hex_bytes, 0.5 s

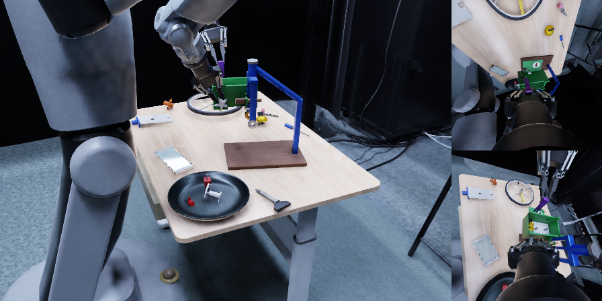R -18 441 1078, 35 83 42, 90 -42 8, 14. L -19 361 1195, 20 67 -72, 98 -18 11, 19. Camera 628, 0 49 87, 100 1 0

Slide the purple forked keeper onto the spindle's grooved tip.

800800800800800800FFF8017C582C82582780EF33
